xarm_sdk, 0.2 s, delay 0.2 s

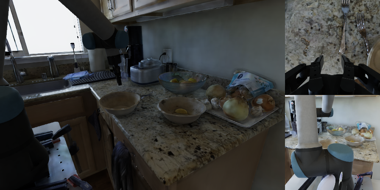R 492 329 100, 11 -4 -99, -33 -94 0, 40. Camera 108 -482 350, 52 77 -36, 82 -57 -4
arm.set_servo_cartesian([492.5, 329.3, 99.7, -179.8, -6.6, -19.4])
arm.set_gripper_position(402)

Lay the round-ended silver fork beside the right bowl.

arm.set_servo_cartesian([571.5, 267.2, 112.3, -180.4, -0.1, -23.0])
